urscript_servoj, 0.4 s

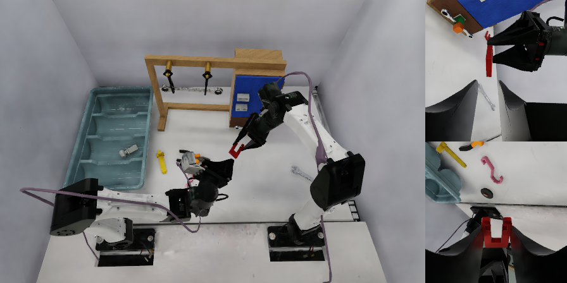R joints 19 94 89 -71 -27 53, 270 -104 222, 7 50 -86, -50 -73 -47, 34. L joints -81 82 43 25 -61 -73, 193 -54 231, 94 -32 -11, -6 -48 87, 28. Camera -167 10 942, 53 -2 -85, -2 -100 1
servoj([0.3274, 1.6400, 1.5549, -1.2307, -0.4773, 0.9298]) # right
rq_move(162) # right
servoj([-1.4186, 1.4225, 0.7451, 0.4390, -1.0690, -1.2765]) # left
rq_move(179) # left

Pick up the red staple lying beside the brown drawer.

rq_move(255) # right
servoj([-1.3624, 1.4625, 0.7550, 0.5059, -0.9840, -1.2233]) # left
